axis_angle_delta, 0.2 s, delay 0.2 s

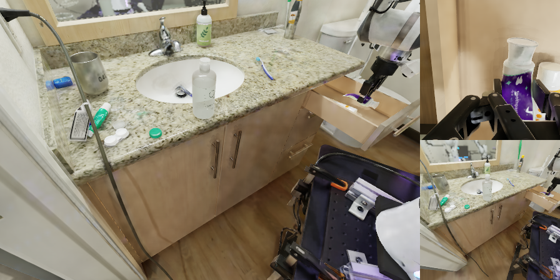R 75 -615 -82, -1 2 -100, 46 89 1, 42. Camera 303 325 366, 32 -63 -71, -88 -48 3

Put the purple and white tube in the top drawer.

position: 3.4 -3.1 -3.3; rotation: -0.43 -0.24 -0.87 2.3; gripper: 0.2
